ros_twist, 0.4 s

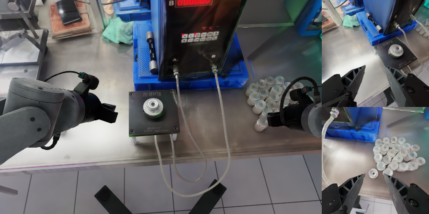R 396 -344 107, 51 8 -86, 14 -99 0, 44. L 410 137 178, 50 -25 -83, -44 -90 1, 45. Camera 102 7 715, 49 -3 -87, -5 -100 0

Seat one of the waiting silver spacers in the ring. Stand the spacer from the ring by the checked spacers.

right_twist: {linear: {x: 0.004, y: 0.008, z: -0.011}, angular: {x: 0.00, y: 0.03, z: -0.02}}
right_gripper: {position: 0.044}
left_twist: {linear: {x: 0.012, y: -0.054, z: -0.004}, angular: {x: 0.02, y: 0.06, z: -0.02}}
left_gripper: {position: 0.044}
